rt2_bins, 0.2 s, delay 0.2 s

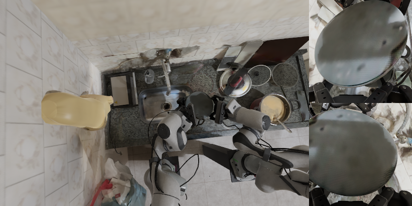R 415 0 344, 39 52 -76, 92 -19 35, 88. L 419 124 345, 37 -50 -79, -93 -13 -35, 88. Camera 311 334 1440, 14 -1 -99, -11 -99 0

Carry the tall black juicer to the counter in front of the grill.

0 120 168 138 128 128 142 0 118 165 137 128 129 141 1
